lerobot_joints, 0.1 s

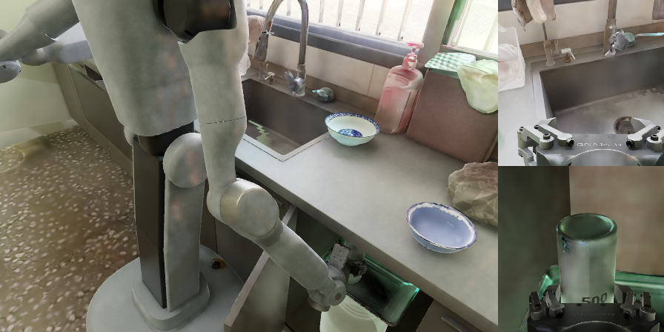R joints -75 67 35 37 14 30 -31, 364 -429 -275, 85 18 -50, 21 -98 0, 70. L joints 128 -70 -73 -136 -27 30 31, 311 330 138, 79 -24 -56, -30 -95 -2, 102. Camera -354 -729 596, 54 60 -59, 75 -67 0
{"right_j1.pos": -75.1, "right_j2.pos": 66.8, "right_j3.pos": 34.7, "right_j4.pos": 36.7, "right_j5.pos": 13.9, "right_j6.pos": 30.1, "right_j7.pos": -31.4, "right_grip.pos": 69, "left_j1.pos": 127.8, "left_j2.pos": -70.4, "left_j3.pos": -73.0, "left_j4.pos": -136.5, "left_j5.pos": -27.0, "left_j6.pos": 29.7, "left_j7.pos": 30.8, "left_grip.pos": 100}

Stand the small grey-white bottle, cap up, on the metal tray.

{"right_j1.pos": -75.2, "right_j2.pos": 66.8, "right_j3.pos": 34.7, "right_j4.pos": 36.8, "right_j5.pos": 13.9, "right_j6.pos": 30.1, "right_j7.pos": -31.5, "right_grip.pos": 36, "left_j1.pos": 127.8, "left_j2.pos": -70.4, "left_j3.pos": -73.0, "left_j4.pos": -136.5, "left_j5.pos": -27.0, "left_j6.pos": 29.7, "left_j7.pos": 30.8, "left_grip.pos": 100}
